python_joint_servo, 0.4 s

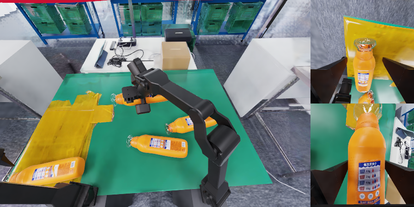R joints 36 113 101 -45 -4 -67, 399 59 166, 40 37 -84, 86 16 48, 79. L joints 80 110 87 -78 3 -20, 64 558 87, 3 -20 -98, 98 18 -1, 86. Camera 5 -26 641, 59 -1 -80, -2 -100 0
right.servo_j([0.635, 1.969, 1.760, -0.787, -0.061, -1.176])
right.gripper.move(0.079)
left.servo_j([1.398, 1.928, 1.527, -1.363, 0.059, -0.345])
left.gripper.move(0.086)

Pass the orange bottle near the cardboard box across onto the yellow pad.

right.servo_j([0.635, 1.970, 1.761, -0.787, -0.062, -1.176])
right.gripper.move(0.038)
left.servo_j([1.290, 1.914, 1.540, -1.354, 0.060, -0.451])
